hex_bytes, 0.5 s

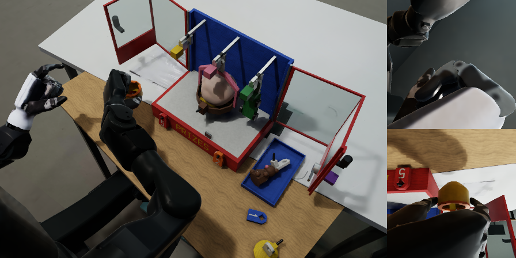R -176 730 594, 45 72 53, -75 -2 67, 55, tips -23 96 167, -25 170 181, -27 98 112, -47 103 114, -63 103 107. L -311 588 502, 79 -55 -25, -7 -50 87, 65, tips 48 96 159, 49 182 162, 42 111 102, 62 113 95, 78 117 89. Camera 821, 0 84 54, 100 0 0

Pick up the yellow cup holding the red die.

6937664C07556707A9DAF80080080080080080080080080080080080080080080085A7A3948800800800068800800800800800800800800800800800800800800800
